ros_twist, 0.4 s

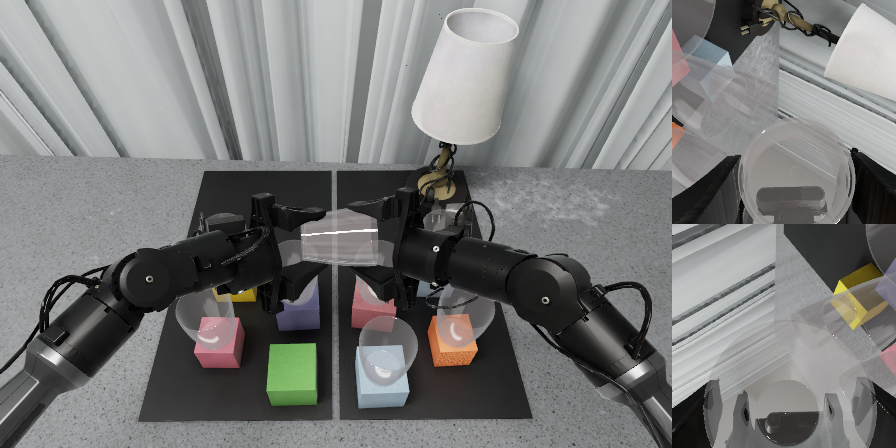R 313 -23 264, 55 74 -38, -53 -4 -85, 74. L 308 35 264, 60 -73 -33, 53 4 85, 63. Camera -22 4 699, 63 1 -77, 1 -100 0

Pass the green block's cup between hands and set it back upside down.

right_twist: {linear: {x: 0.001, y: -0.001, z: 0.000}, angular: {x: 0.00, y: -0.01, z: 0.00}}
right_gripper: {position: 0.071}
left_twist: {linear: {x: 0.000, y: 0.000, z: 0.000}, angular: {x: 0.00, y: -0.01, z: 0.00}}
left_gripper: {position: 0.058}
